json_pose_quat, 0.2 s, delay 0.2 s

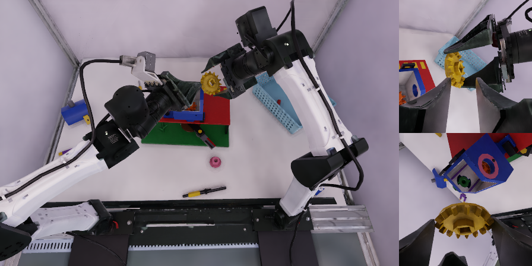R 342 -65 333, 42 41 -81, -67 -46 -59, 69. L 297 -2 376, 82 -57 3, -47 -65 59, 28. Camera -89 -10 837, 47 -2 -88, -2 -100 1
{"right": {"position": [0.342, -0.065, 0.333], "rotation": [0.295, -0.849, 0.427, -0.100], "gripper": 0.069}, "left": {"position": [0.297, -0.002, 0.376], "rotation": [0.416, 0.697, 0.011, 0.584], "gripper": 0.028}}

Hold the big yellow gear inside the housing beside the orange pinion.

{"right": {"position": [0.333, -0.060, 0.369], "rotation": [0.328, -0.828, 0.437, -0.123], "gripper": 0.029}, "left": {"position": [0.298, -0.001, 0.378], "rotation": [0.416, 0.695, 0.011, 0.586]}}
